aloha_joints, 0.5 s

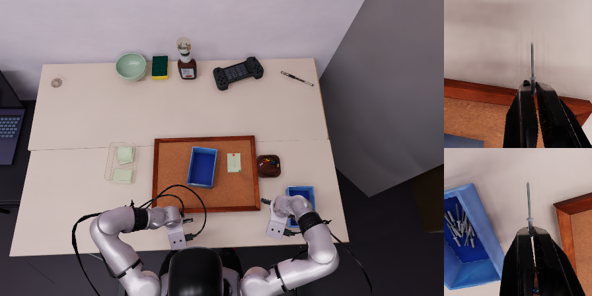R joints -115 -90 123 -6 -16 -49 48, 222 -239 88, 1 1 -100, 28 96 1, 4. L joints -110 56 -119 -31 0 3 -51, 200 97 53, -1 2 -100, -22 97 2, 4. Camera 67 -46 1130, 35 -2 -94, -3 -100 1
[-1.914, 0.971, -2.083, -0.540, 0.005, 0.056, -0.888, 0.05, -2.004, -1.573, 2.145, -0.107, -0.276, -0.853, 0.843, 0.04]

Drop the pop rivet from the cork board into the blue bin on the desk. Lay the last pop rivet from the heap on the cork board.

[-1.838, 0.554, -1.876, -0.506, -0.279, 0.566, -0.891, 0.00, -1.886, -1.526, 2.162, 0.466, -0.421, -1.165, 0.567, 0.00]
